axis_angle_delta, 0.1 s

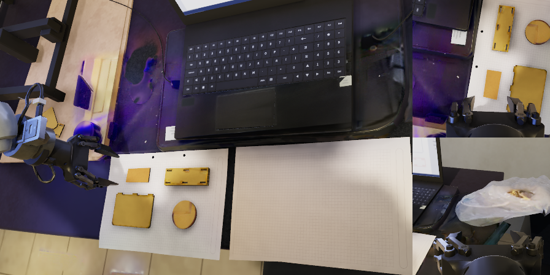R 296 -342 177, 78 20 -59, 25 -97 1, 89. L 284 405 56, 1 -14 -99, -98 -22 2, 61. Camera 150 -208 716, 26 50 -83, 15 -87 -48

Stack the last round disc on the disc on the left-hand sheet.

left position: -0.1 1.5 1.5; rotation: 0.20 0.02 0.98 5.4; gripper: 6.2
